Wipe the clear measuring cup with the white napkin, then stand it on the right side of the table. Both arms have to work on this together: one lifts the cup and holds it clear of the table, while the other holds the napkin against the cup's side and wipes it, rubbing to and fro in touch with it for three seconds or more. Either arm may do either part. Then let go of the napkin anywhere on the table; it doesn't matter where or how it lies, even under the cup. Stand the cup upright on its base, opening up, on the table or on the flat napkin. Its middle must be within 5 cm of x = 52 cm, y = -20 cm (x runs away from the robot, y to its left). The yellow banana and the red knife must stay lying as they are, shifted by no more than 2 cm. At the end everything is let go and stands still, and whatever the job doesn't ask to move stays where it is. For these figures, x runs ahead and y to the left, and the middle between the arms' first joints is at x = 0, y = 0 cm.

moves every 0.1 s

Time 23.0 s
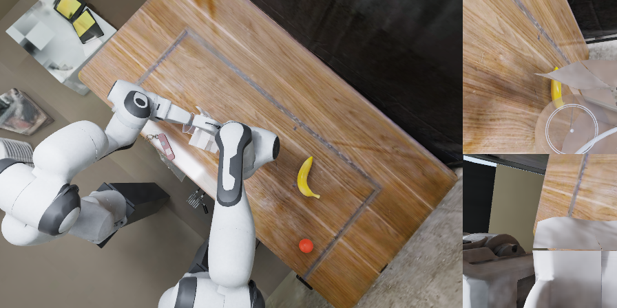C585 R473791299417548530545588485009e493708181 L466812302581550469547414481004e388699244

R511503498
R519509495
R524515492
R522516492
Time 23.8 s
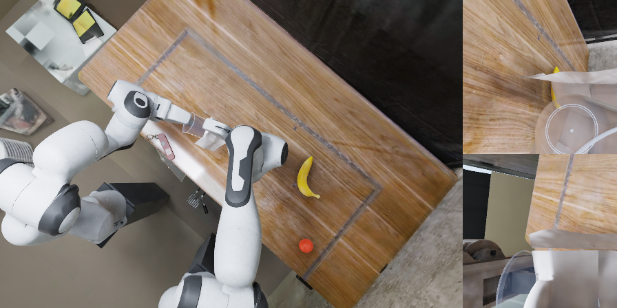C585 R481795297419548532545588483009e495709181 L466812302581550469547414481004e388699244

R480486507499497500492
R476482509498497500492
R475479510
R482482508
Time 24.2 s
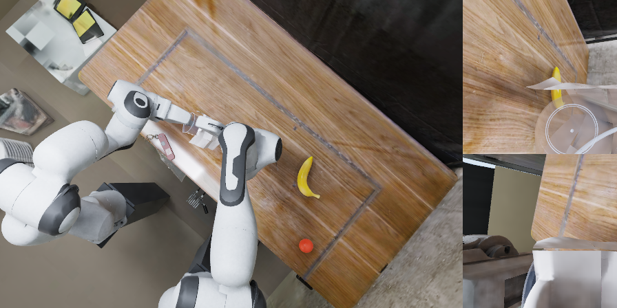C585 R475792299417548530545588485009e493709181 L466812302581550469547414481004e388699244

R490487505
R502496501
R511504497
R519511494
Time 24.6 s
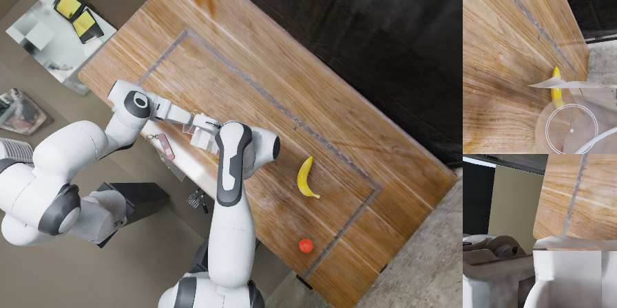C585 R474791299418548530545588484009e493708181 L466812302581550469547414481004e388699244

R525516492
R523517491
R519515492
R508508496
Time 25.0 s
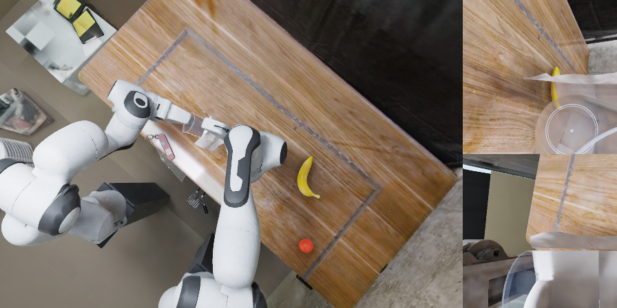C585 R481795297419549532545587482009e494709181 L466812302581550469547414481004e388699244

R499502500499497501492
R488493503499496500492
R480487506499496500492
R476482509499497500492
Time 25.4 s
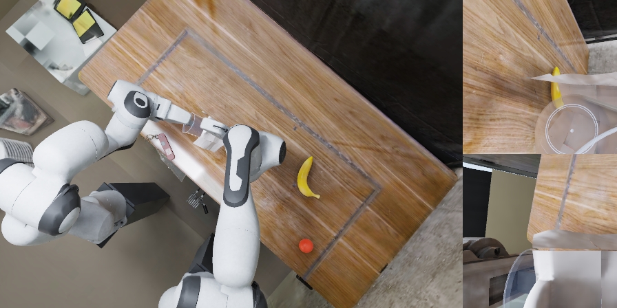C585 R478794297418548531545588484009e494709181 L466812302581550469547414481004e388699244

R475479510
R483483508
R490487505
R502497501
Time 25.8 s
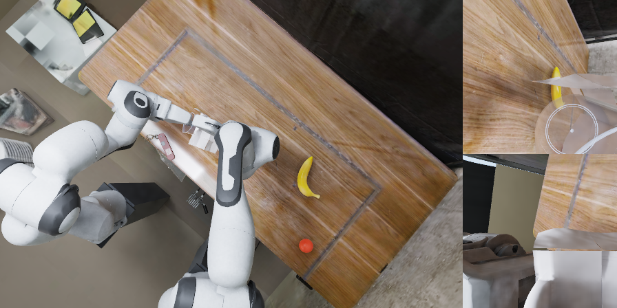C585 R473791299417548530546588485009e493708181 L466812302581550469547414481004e388699244

R511504498
R519510495
R524516492
R523516492
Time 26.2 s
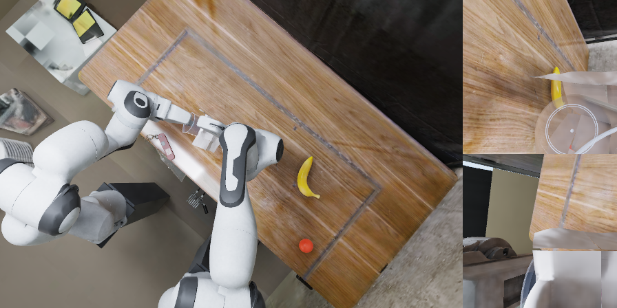C585 R478793298419549531546587483009e493708181 L466812302581550469547414481004e388699244

R519515493
R511511496
R505507497499497501492
R502504498499497501492
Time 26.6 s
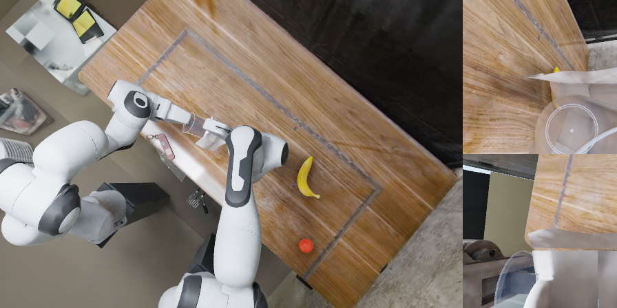C585 R481796297419549533545587483009e495709181 L466812302581550469547414481004e388699244

R501503499499497501492
R501502499499497501492
R501502499499497501492
R501502499499497501492
R501502499499497501492
R501502499499497501492
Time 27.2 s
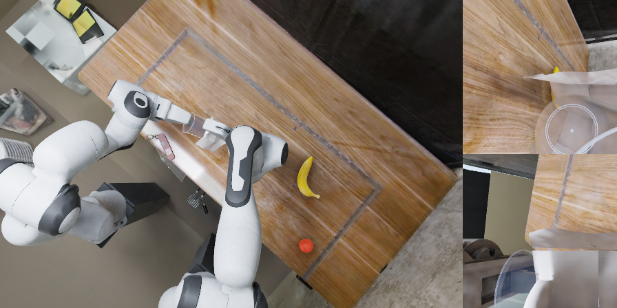C585 R481796297419548532545588483009e495709181 L466812302581550469547414481004e388699244

R502502499499497500492
R502502500
R502501502
R501500503
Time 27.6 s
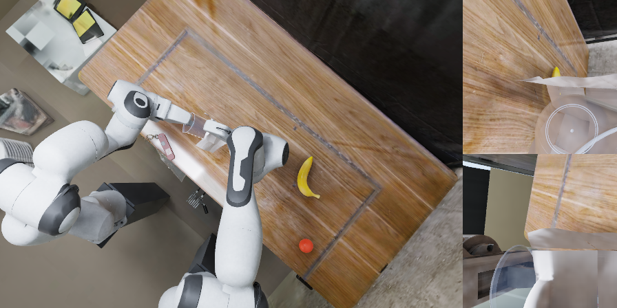C585 R481796296418548531545588483009e495709181 L466812302581550469547414481004e388699244

R501499503
R501499503
R507498501
R514496499
R533493492
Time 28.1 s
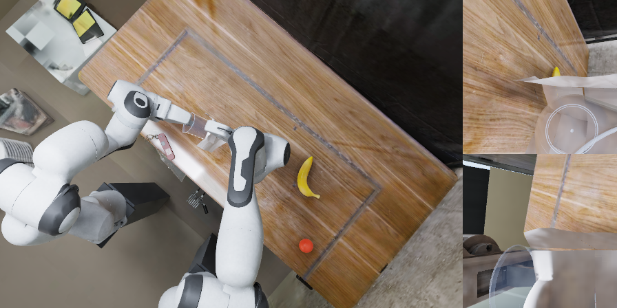C585 R483796295418549530545587483009e496709181 L466812302581550469547414481004e388699244

R550490485
R565491473496501494492 L504501498503502506496
R573494463492504488492 L507502495507504511496
R575496454489506483492 L518502488509506516496
